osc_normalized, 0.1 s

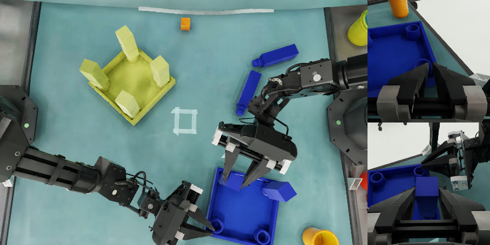R -133 -105 124, -79 35 -51, 39 92 2, 30. L -245 -55 42, -42 -84 -33, -89 45 -1, 5. Camera -131 7 668, 21 -1 -98, 0 -100 1

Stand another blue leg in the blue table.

[0.000, 0.000, 0.000, -0.012, -0.024, 0.006, -0.57, -0.003, 0.002, 0.000, 0.000, 0.000, 0.000, 0.86]
